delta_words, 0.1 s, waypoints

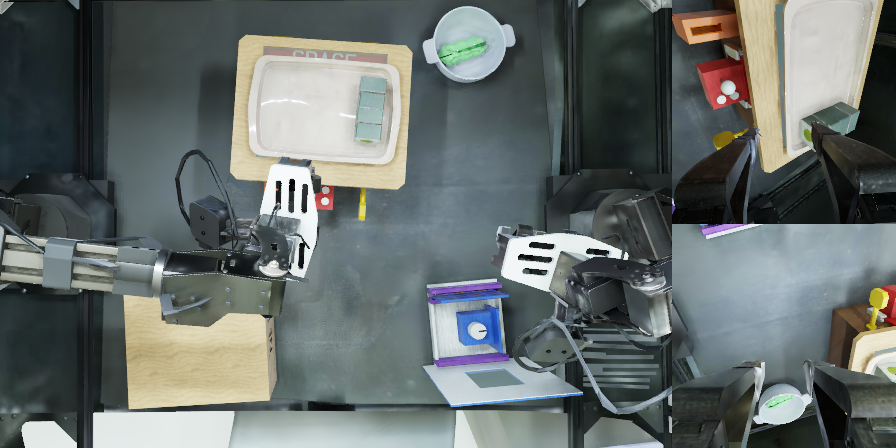R 243 640 2, -19 95 26, -97 -23 12, 28. L -28 661 67, 11 85 52, 7 -53 85, 39. Camera 886, 2 100 3, 100 -2 0

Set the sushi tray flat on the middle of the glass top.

R right 0 tipaway 0 open 1 L left 17 up 6 near 5 tipleft 1 open 1
